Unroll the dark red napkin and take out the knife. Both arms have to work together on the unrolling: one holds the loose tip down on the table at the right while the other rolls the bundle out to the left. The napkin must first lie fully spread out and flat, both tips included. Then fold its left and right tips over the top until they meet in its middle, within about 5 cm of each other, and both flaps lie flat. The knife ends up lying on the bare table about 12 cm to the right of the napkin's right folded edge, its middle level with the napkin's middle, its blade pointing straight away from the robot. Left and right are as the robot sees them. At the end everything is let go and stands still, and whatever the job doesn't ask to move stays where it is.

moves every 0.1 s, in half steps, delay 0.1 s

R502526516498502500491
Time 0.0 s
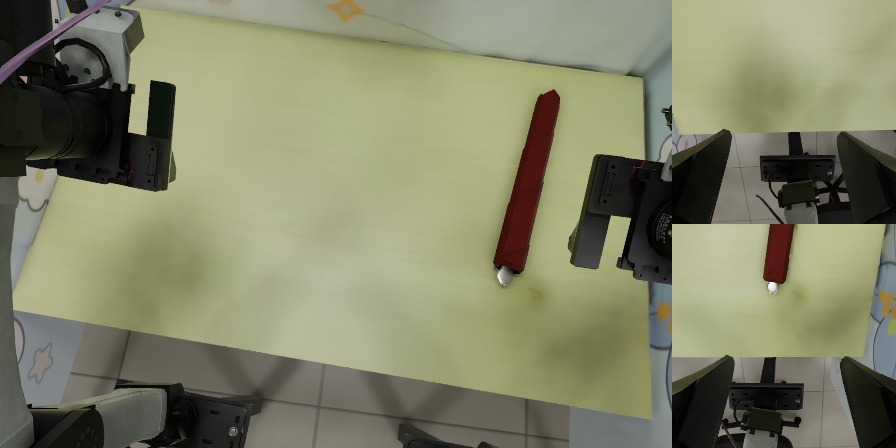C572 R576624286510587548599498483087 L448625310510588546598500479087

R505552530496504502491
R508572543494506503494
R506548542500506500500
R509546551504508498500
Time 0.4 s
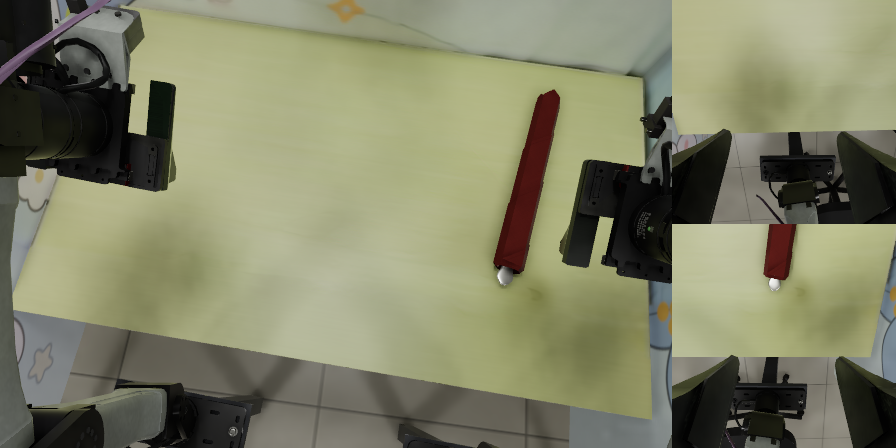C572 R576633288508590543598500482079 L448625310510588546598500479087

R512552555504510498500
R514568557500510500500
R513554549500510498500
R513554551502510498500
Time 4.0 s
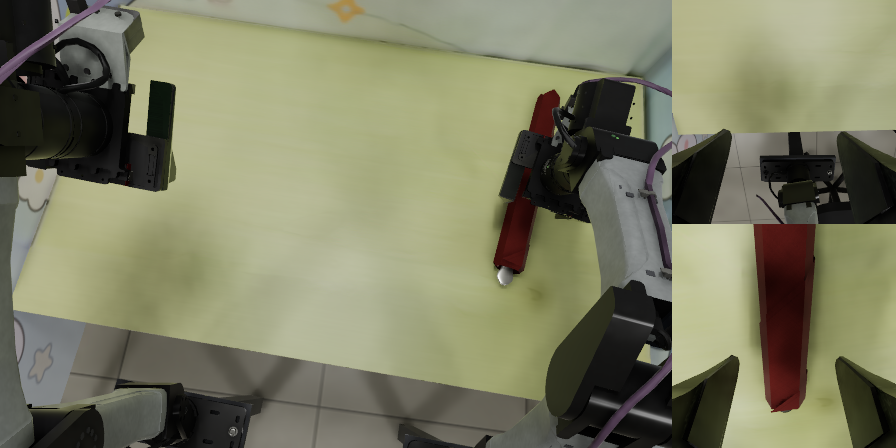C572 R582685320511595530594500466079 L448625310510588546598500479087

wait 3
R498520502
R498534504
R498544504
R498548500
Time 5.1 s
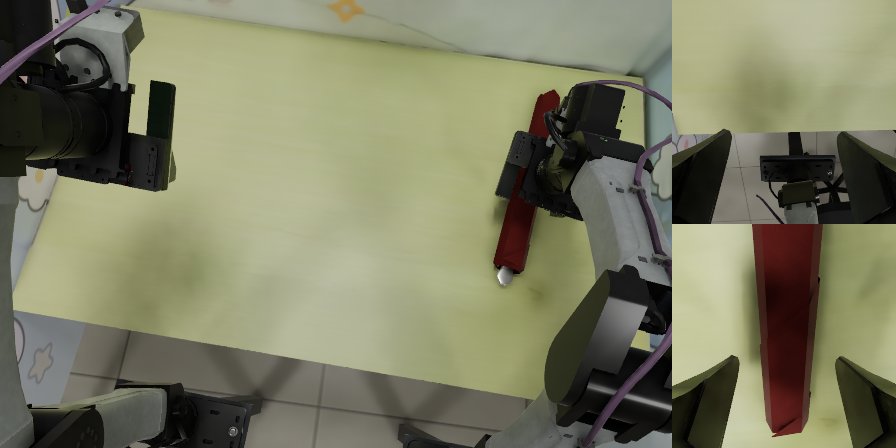C572 R582691323512594532594500466079 L448625310510588546598500479087

R496538484494500503500
R496540484494500503500
R496536484494500503500
R496530482494500503500
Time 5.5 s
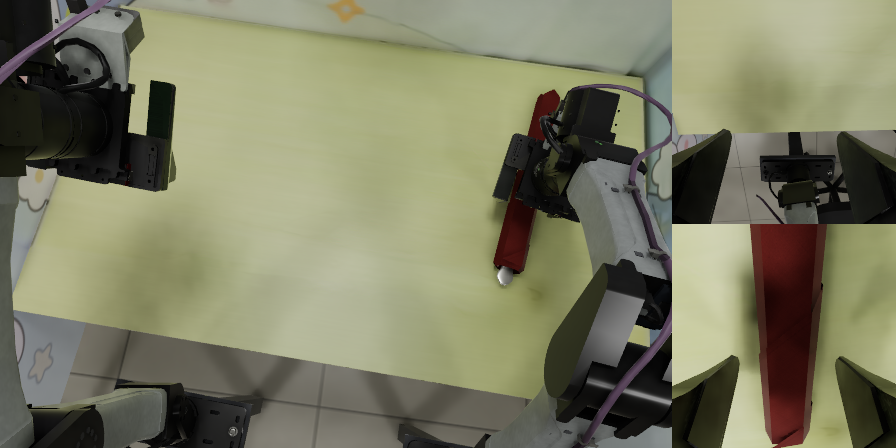C572 R582694323512594532594500466079 L448625310510588546598500479087

R494524483
R494520483
R494520483494500503500
R494520481494500503500
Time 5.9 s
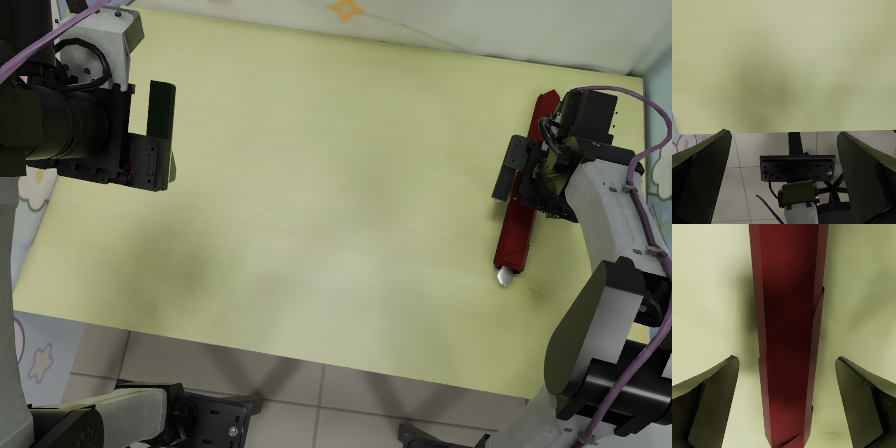C572 R582695323512594532594500466079 L448625310510588546598500479087

R494520481494500503500
R496516482
R497508492
hold
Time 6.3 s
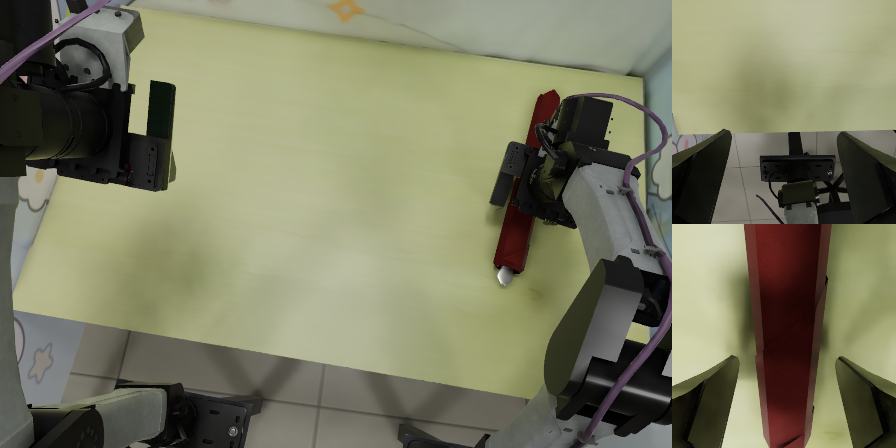C572 R582697321511595530594500466079 L448625310510588546598500479087

hold
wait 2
R500500498500500500460
R500500500500500500460
R500500500500500500471
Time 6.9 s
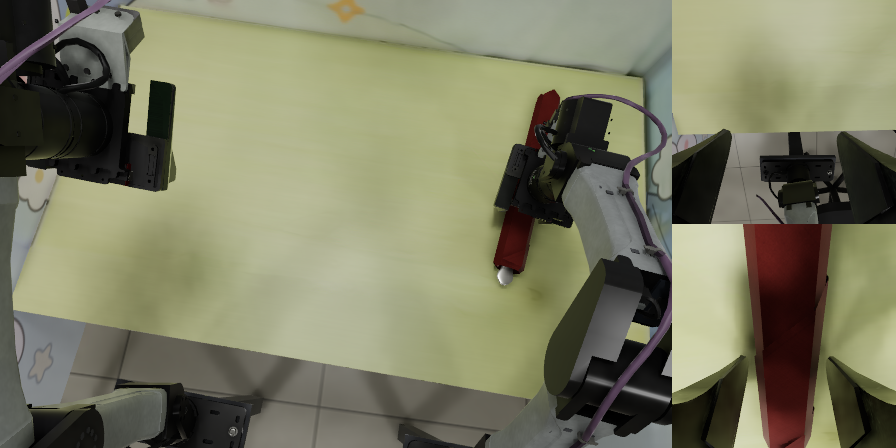C572 R581697321511595529594500466053 L448625310510588546598500479087

R500498500500500502491
R500498500500500500493
R500498500500500500494
R500500500500500500494
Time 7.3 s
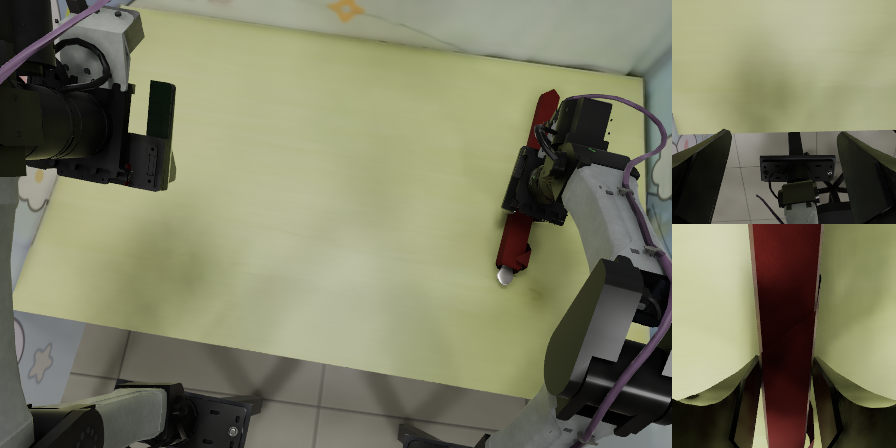C572 R581697321511595530594500466040 L448625310510588546598500479087

R500500500500500500505
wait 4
R495490494
R491480489
R472480467500488500500
R458480448500478500500
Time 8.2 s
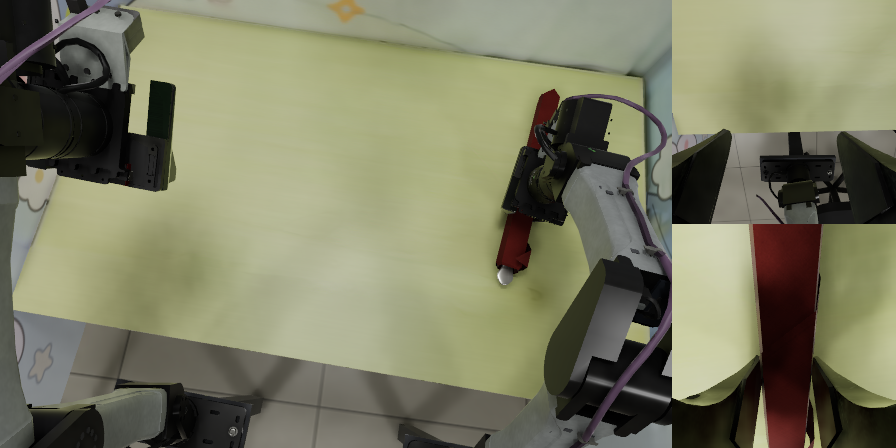C572 R581697321511595530594500466040 L448625310510588546598500479087

R454482446498476502500
R457480452498472502500
R466480459500474502500
R466480459500474502500
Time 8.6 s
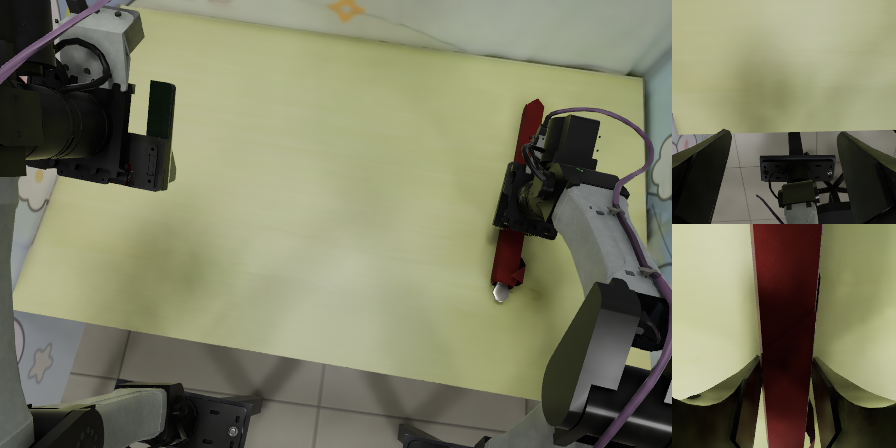C572 R577697314509595530596499473039 L448625310510588546598500479087

R466480465500476502500
R471480473502478502500
R476480480502482502500
R478484482502486502500
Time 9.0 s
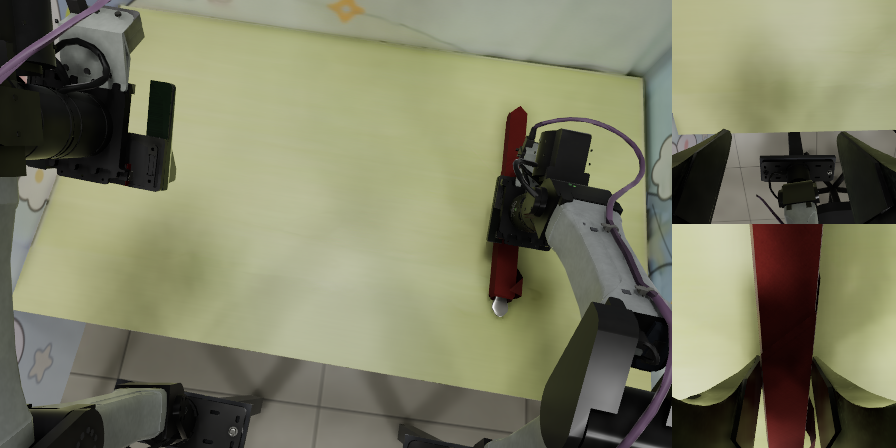C572 R573697309507595530598499481039 L448625310510588546598500479087

R480488486502488502500
R480494484502490502500
R480498482500492502500
R480498482498492504500
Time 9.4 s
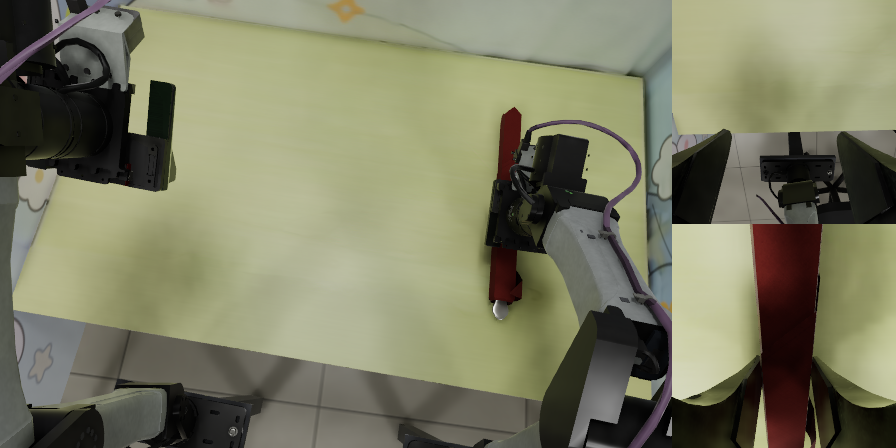C572 R573697309507594532599498483039 L448625310510588546598500479087

R480498482496492504500
R480498482496492504500
R480498482494492505500
R480498482494492505500
R480498482494492505500
R482498484496494504500
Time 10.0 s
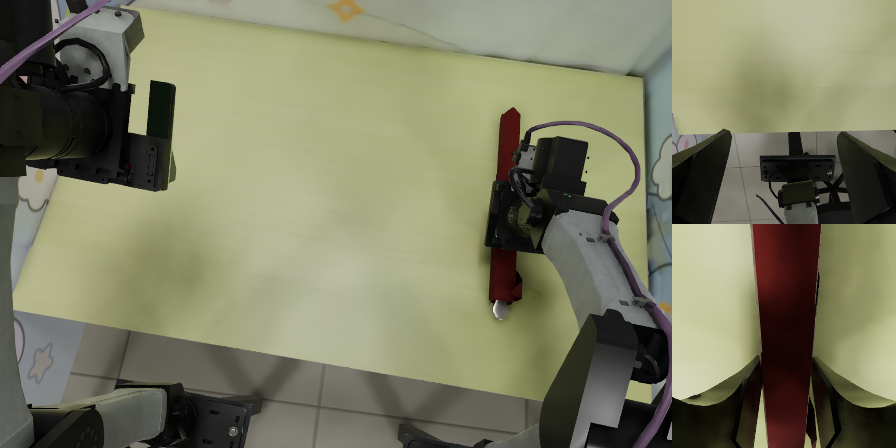C572 R572697308507594533599498484039 L448625310510588546598500479087

R484498486496496504500
R491498489
R495498490
R495498490
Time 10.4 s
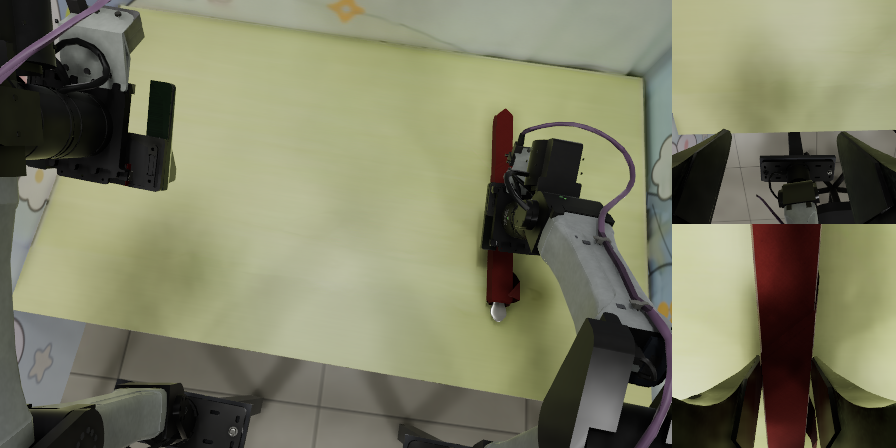C572 R571697308506594533599499486039 L448625310510588546598500479087

R495498490
R497498492
R499498494
R502498496
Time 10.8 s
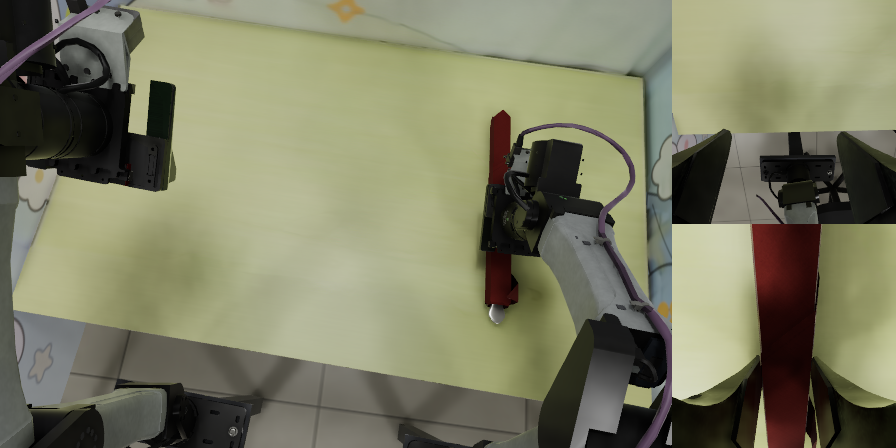C572 R570697307504595532599500487038 L448625310510588546598500479087

R504498500
R506498501
R506498501
R506498501
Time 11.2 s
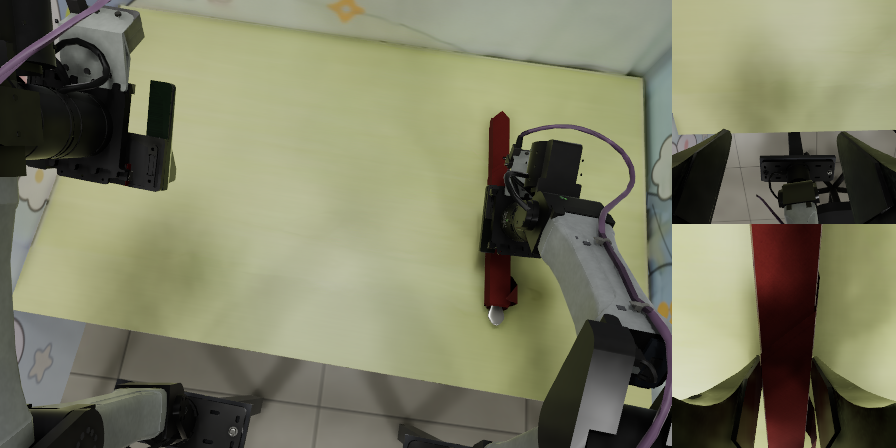C572 R569697306503595531599501487038 L448625310510588546598500479087

R506498501
R506498501
R504498502
R504498502
R504498502502500498522
R504498504502500498522
R505496506504500498515
R506492516506500497500
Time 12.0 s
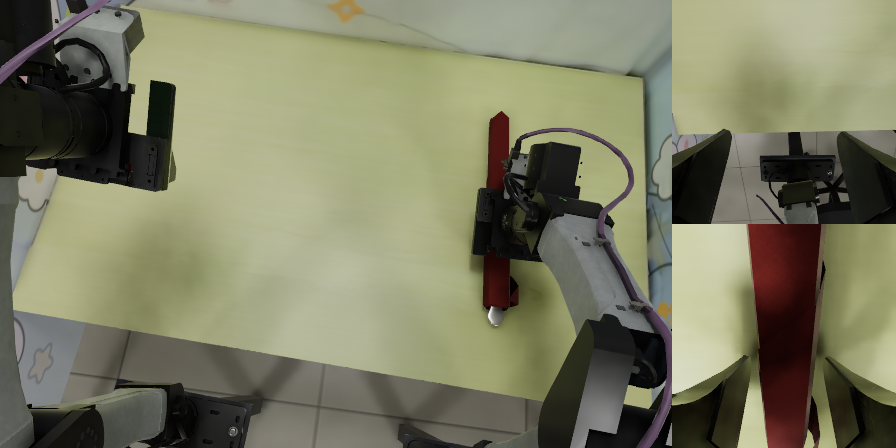C572 R569698305503596529599501487059 L448625310510588546598500479087

R506492516506500497500
R505492514506500497500
R505472514
R505450512
R503438486499502494500
R500434460493502493500
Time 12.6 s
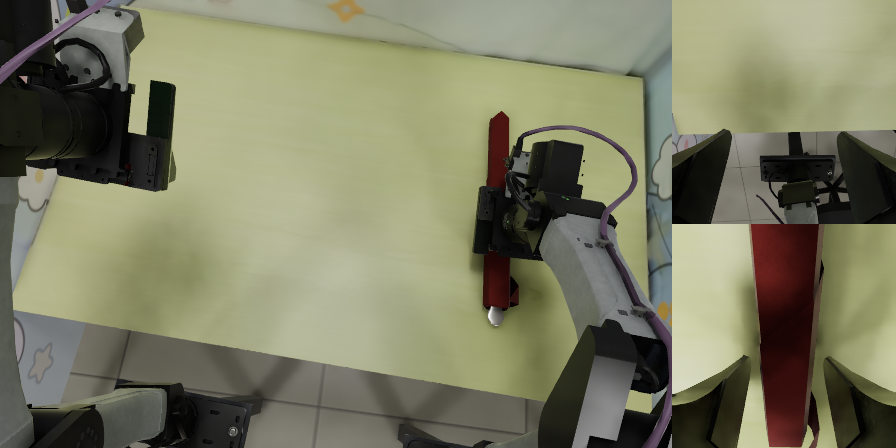C572 R569695305503595530599501487060 L448625310510588546598500479087

R498446440487502491500
R495462434481502490500
R493478436479502492500
R494488442479502492500
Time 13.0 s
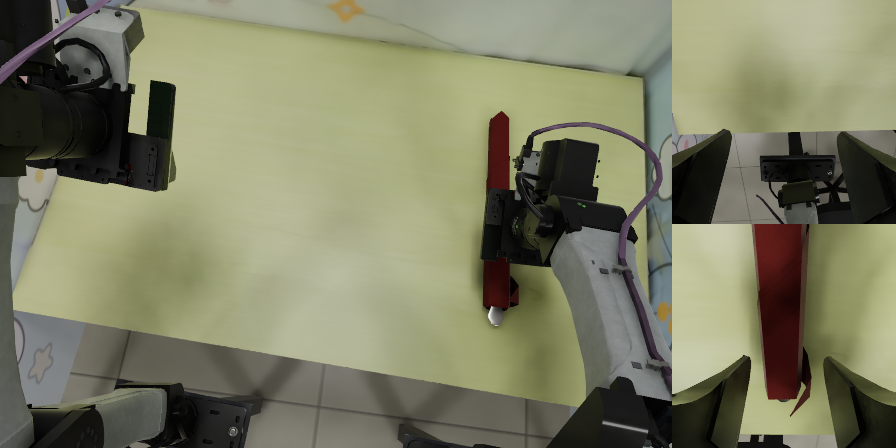C572 R569686299507596529599497487060 L448625310510588546598500479087

R497492448483502494500
R497494454485502493500
R496496460487502495500
R496500464487502495500
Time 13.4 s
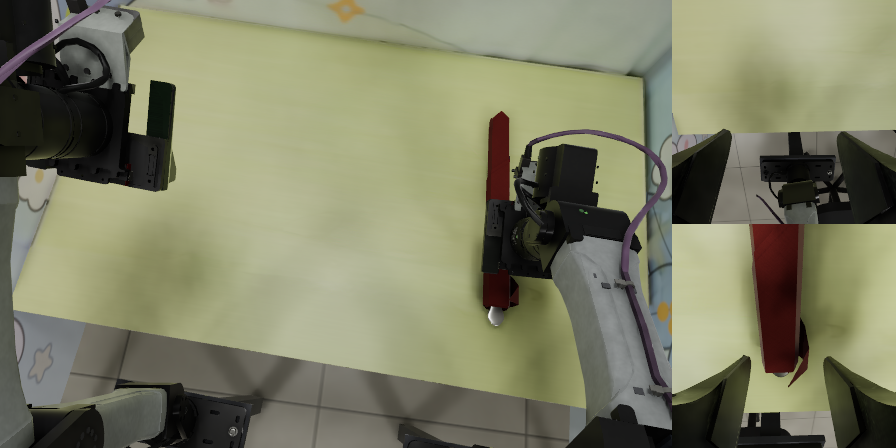C572 R569683293510597524599494487060 L448625310510588546598500479087

R497502466487502495500
R497502466487502495500
R497500466487502495500
R497500472490502497500
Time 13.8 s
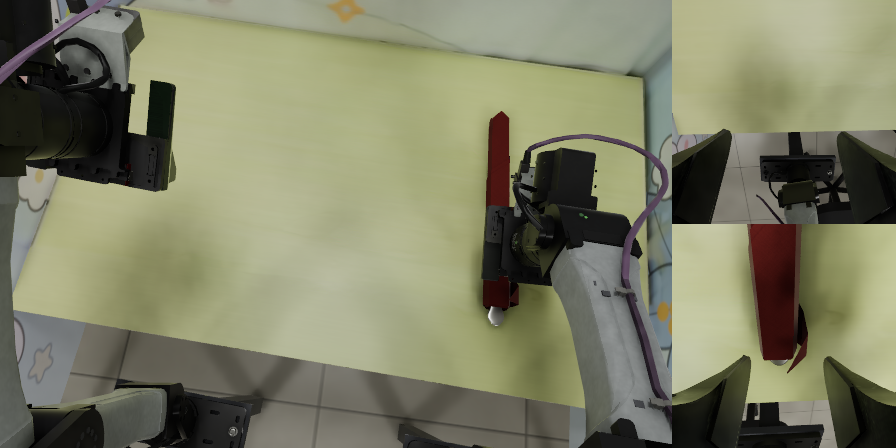C572 R569682290511597521599492487060 L448625310510588546598500479087

R498504478492502497500
R498506482492502499500
R498508484492502499500
R497508486494502499500
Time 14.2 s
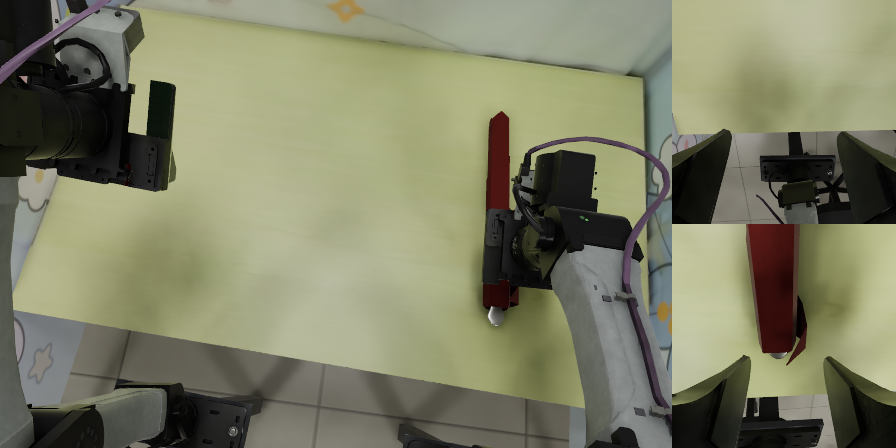C572 R568681289512597520599491486060 L448625310510588546598500479087

R497508486494502499500
R497506488
R499504492
hold
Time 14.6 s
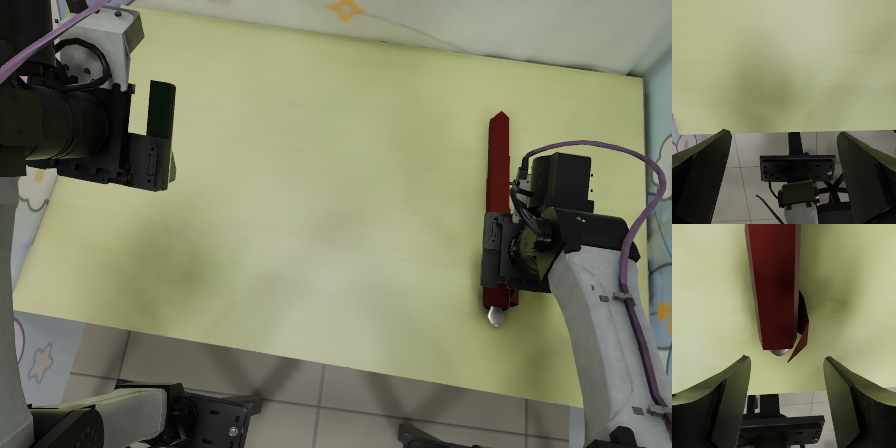C572 R568682287512598518599490486060 L448625310510588546598500479087

hold
hold
hold
hold
R504514500496500496471
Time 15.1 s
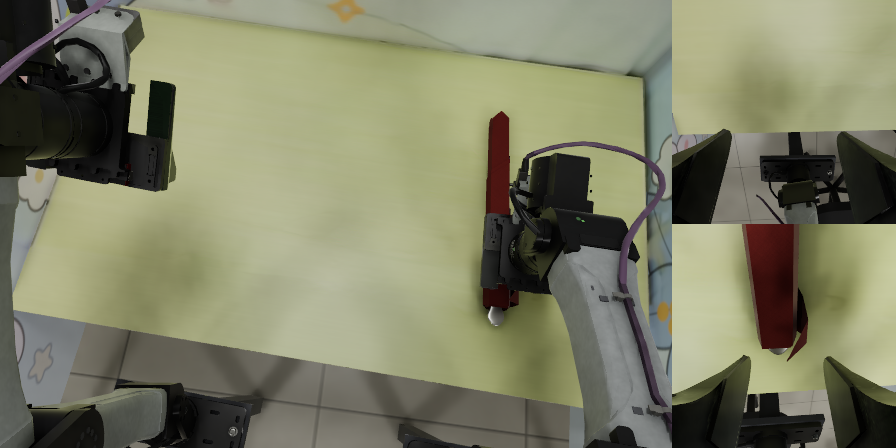C572 R568682287512598517598490486060 L448625310510588546598500479087

R508526497491500495471
R514538497490500499481
R516546498487500507500
R524544502488500521500
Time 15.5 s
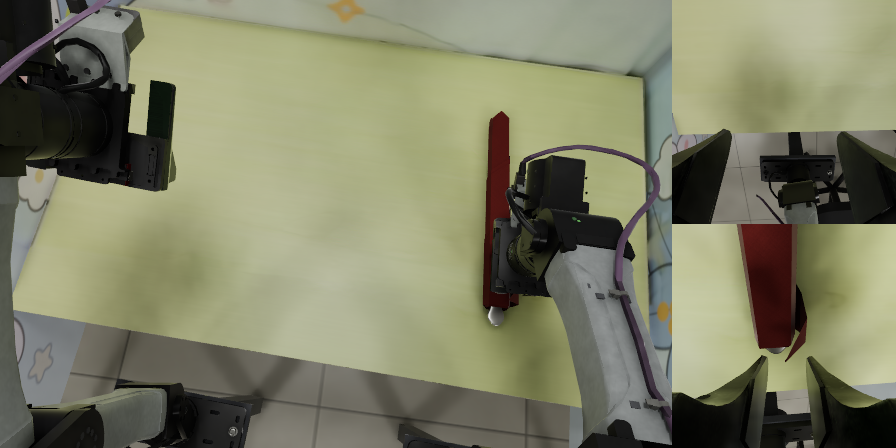C572 R568684285514598514598488486031 L448625310510588546598500479087

R529536505491500533500
R531526511496498543500
R526518519499492550500
R522514520502490554500
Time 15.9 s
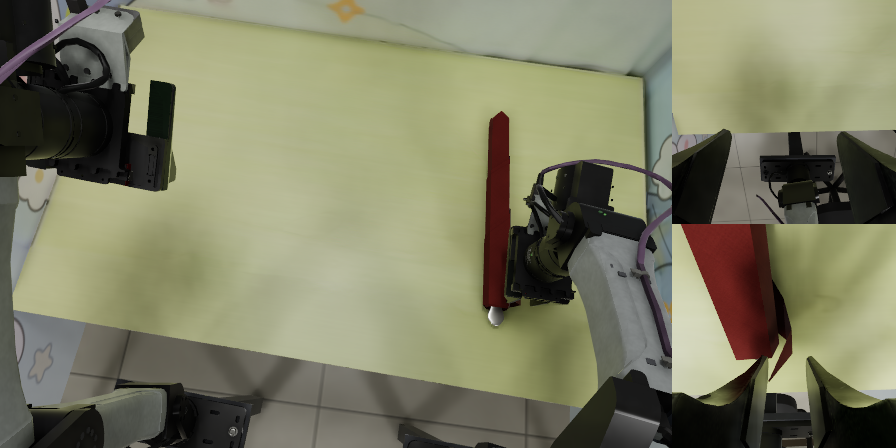C572 R574690283502600506598499482031 L448625310510588546598500479087

R518514514502488558500
R513514505502488560500
R507512505502488560500
R498506504505488548500
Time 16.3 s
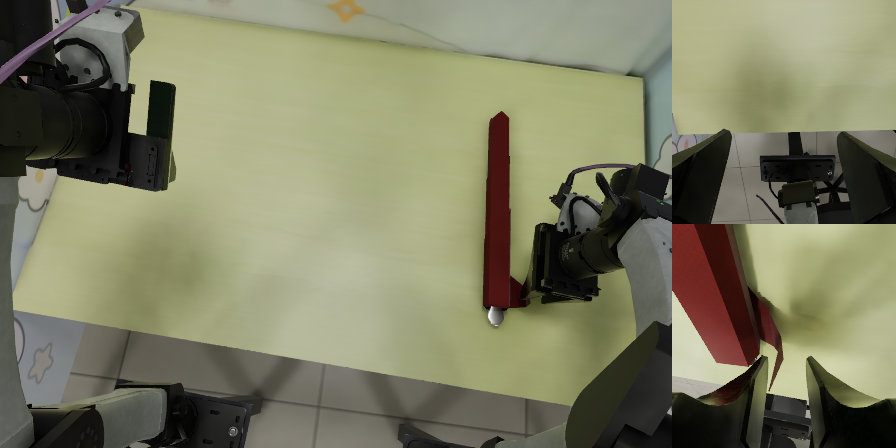C572 R580693284479598505596521482031 L448625310510588546598500479087

R494504505505490546500
R492502503504490544500
R499504506504494544500
R490506503504496536500
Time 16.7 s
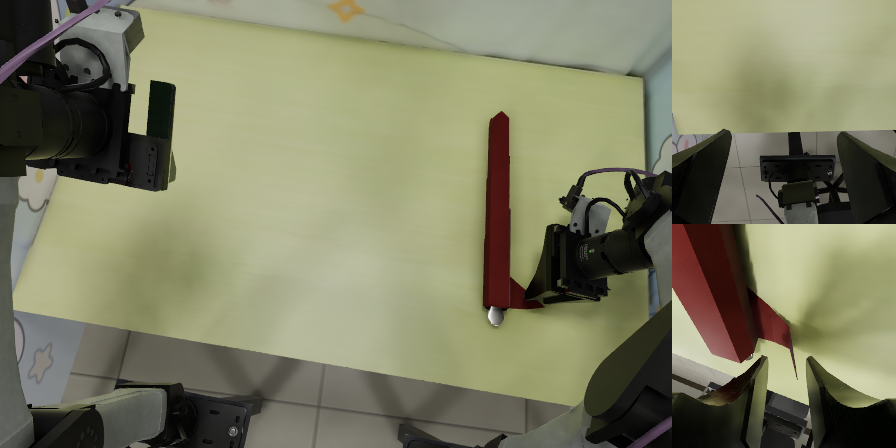C572 R581694285463593504592537485031 L448625310510588546598500479087

R480504502503496528500
R472502505504496522500
R477502506504498520500
R480504504502500518500
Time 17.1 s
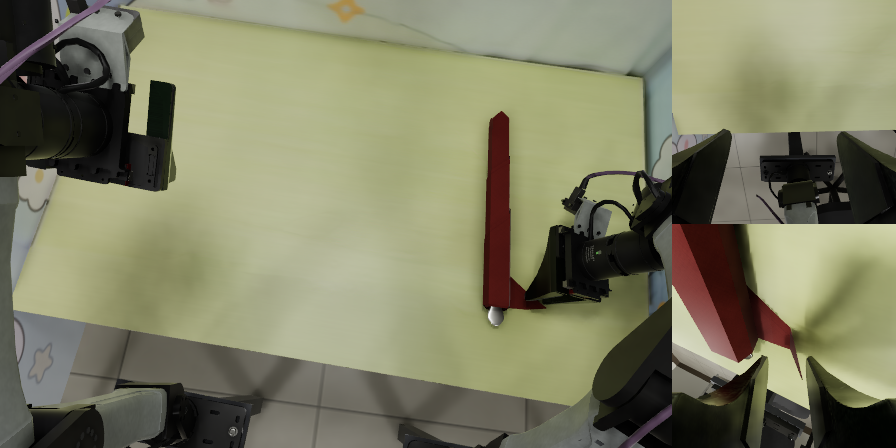C572 R581695285457590504589544486031 L448625310510588546598500479087

R482504502502500516500
R484504502502500516500
R484504502500500516500
R484504502500500516500
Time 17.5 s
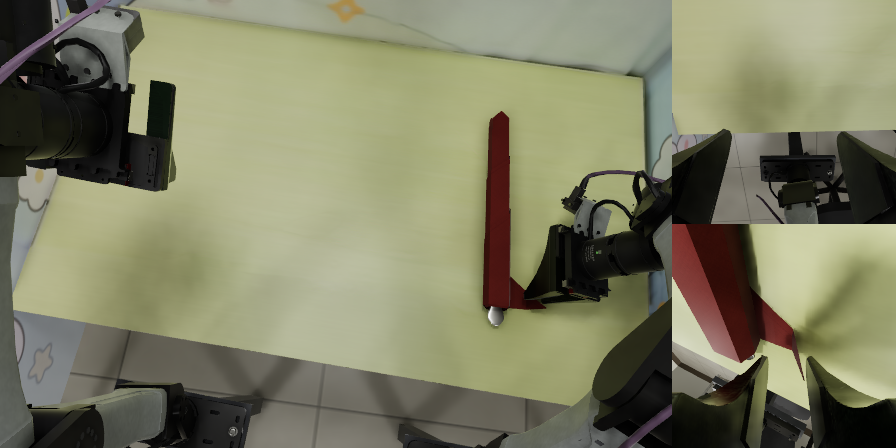C572 R581695285456589505589545487031 L448625310510588546598500479087

R486504499499500514500
R492500501501500510500
R496496502
R500496504
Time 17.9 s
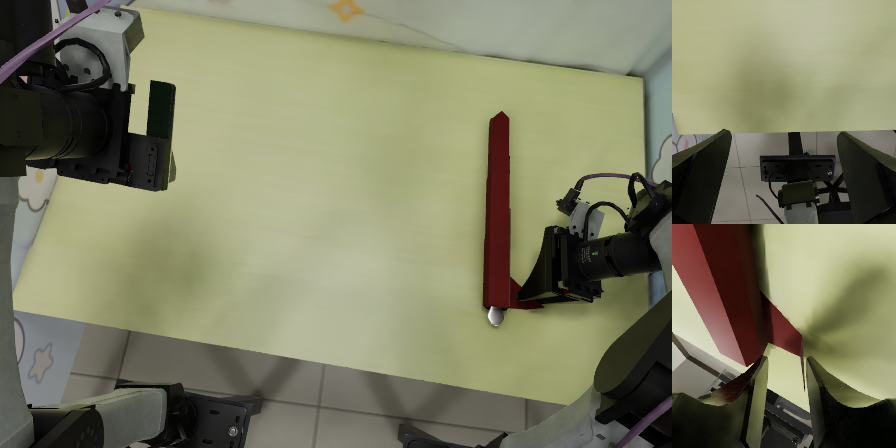C572 R578696285450587504586550487031 L448625310510588546598500479087

R502498504
R504500502
hold
hold
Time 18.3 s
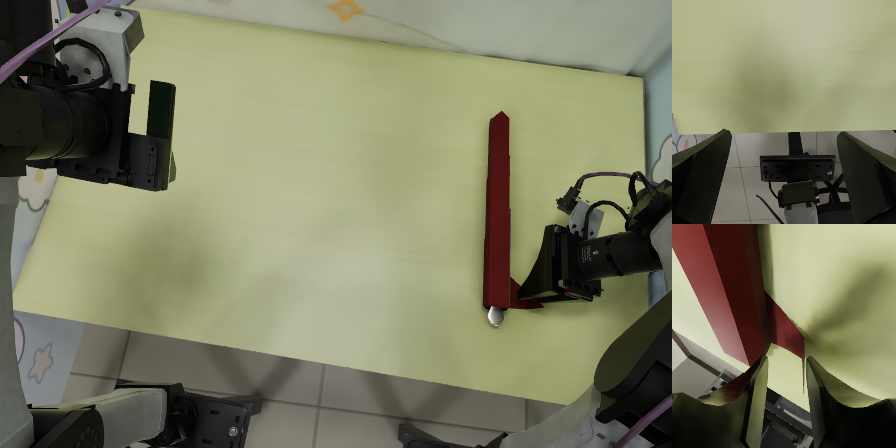C572 R578695285449586505585551487031 L448625310510588546598500479087

hold
R504506500500500498470
R504510498500500498470
R504514498500500498485
R504518496
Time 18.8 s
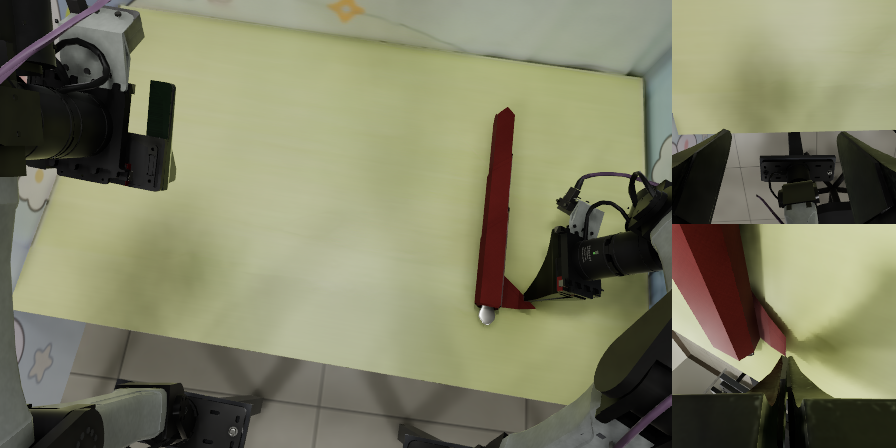C572 R578695285449586505585551487000 L448625310510588546598500479087

R504522496
R504524496
R504522496
R504520496
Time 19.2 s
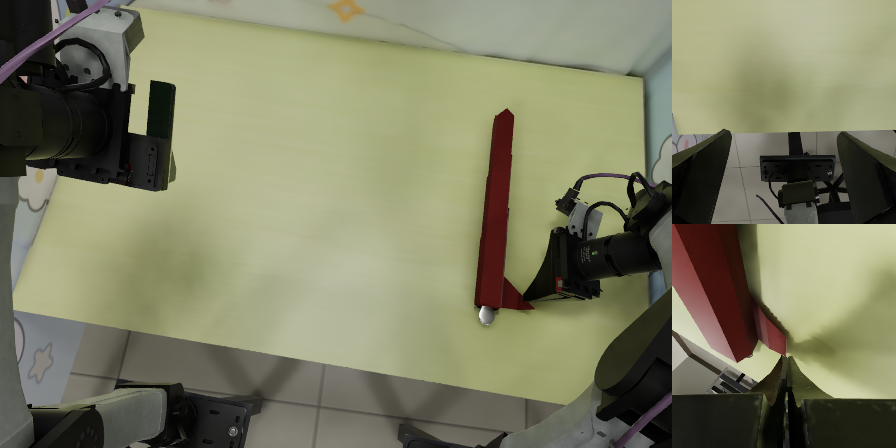C572 R578696285449586504585551487000 L448625310510588546598500479087

R504518496
R504518496
R504518496
R504514498
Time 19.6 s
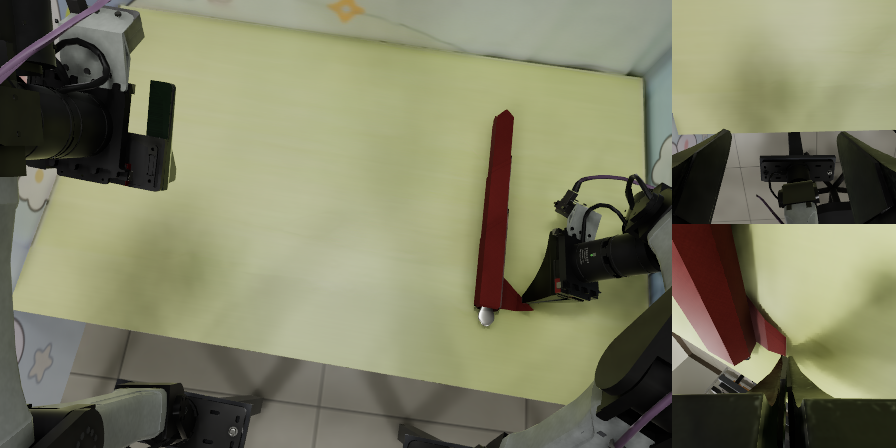C572 R578697284449586504585551487000 L448625310510588546598500479087

R506512499
R506512499
R506512501
R506512501
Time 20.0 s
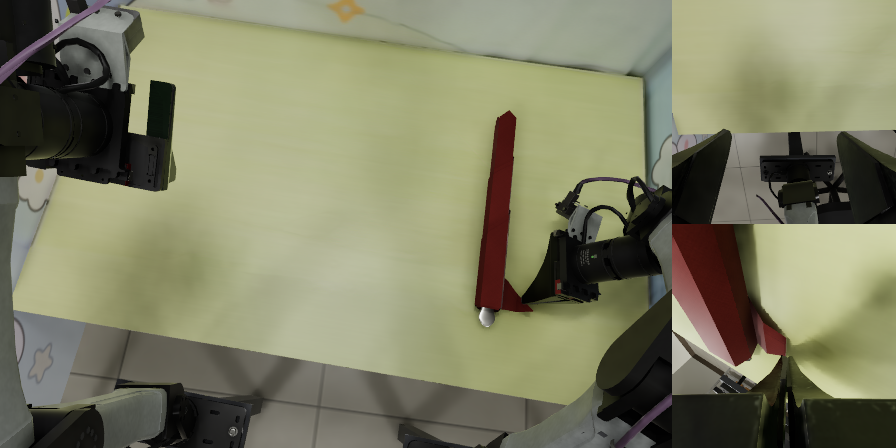C572 R578697284448585505584552486000 L448625310510588546598500479087

R506512501
R506512499
R506512501
R506512499
R506512499
R506512499
R500510498501498494514
R495508494501498494511
R495504494500498496508
R502494500
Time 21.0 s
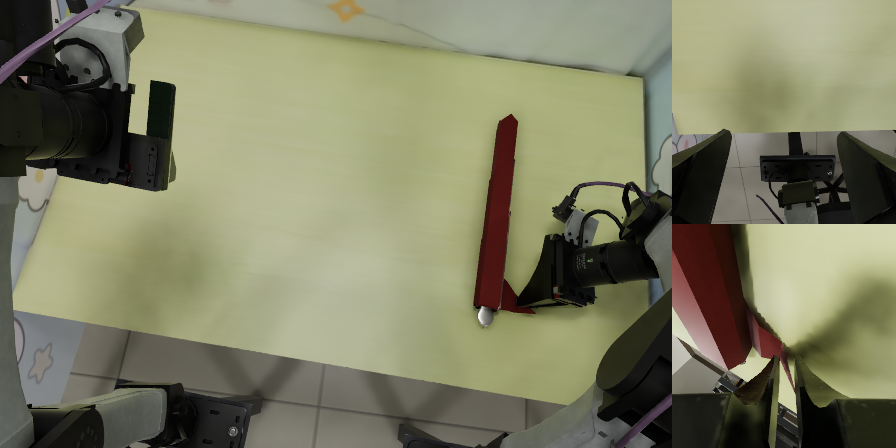C572 R577699283448585505584552486012 L448625310510588546598500479087

R502494502501498494500
R502494502501498494500
R502494502501498494500
R502494500
R502494500
R504494500
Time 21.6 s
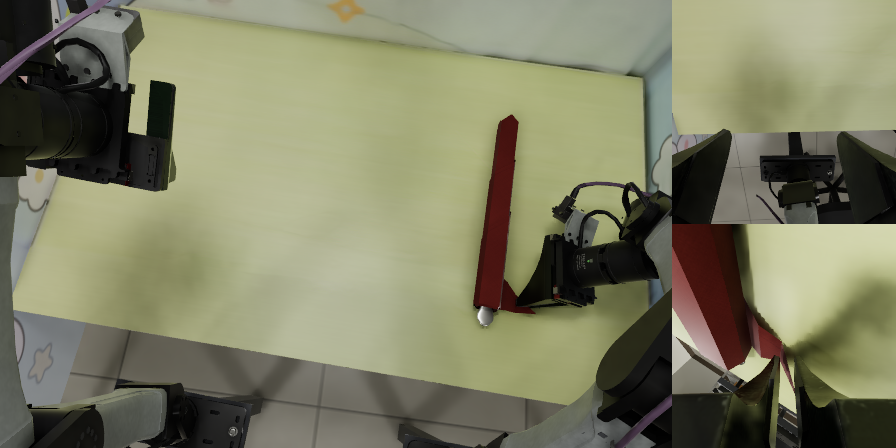C572 R577699283448585505584552486012 L448625310510588546598500479087

R504494502
R502492502
R502494502
R500494502
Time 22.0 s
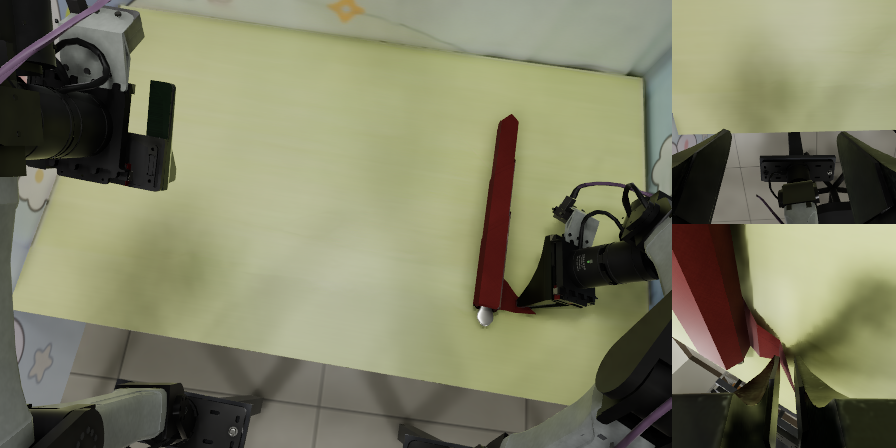C572 R578699283449586505585551487011 L448625310510588546598500479087

R498494502
R496494504
R496494504
R496494504
